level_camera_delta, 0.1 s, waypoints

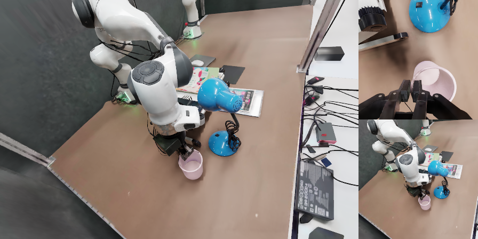R -98 505 278, -1 100 0, 73 1 -69, 4. Camera 642, -16 73 67, 98 21 0

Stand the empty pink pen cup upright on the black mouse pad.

R483462513500500499496
